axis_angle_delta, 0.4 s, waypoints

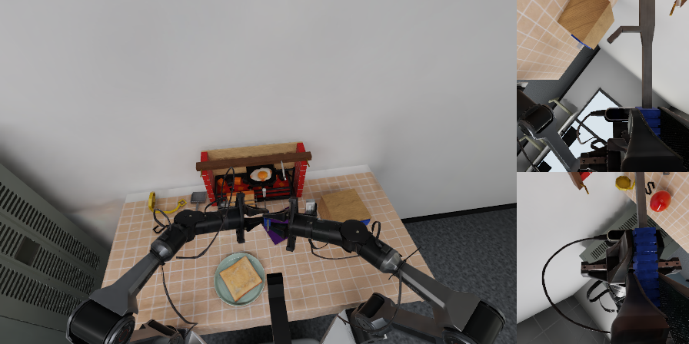R 218 -27 335, 43 87 -24, -63 10 -77, 18. L 253 -17 307, 21 -94 -28, 63 -9 77, 18. Camera -121 14 939, 65 -4 -76, -10 -99 -3

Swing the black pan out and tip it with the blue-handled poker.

right position: -0.1 0.0 -0.1; rotation: 0.28 0.95 -0.11 0.9; gripper: 0.0
left position: -0.1 0.2 0.0; gripper: 4.5
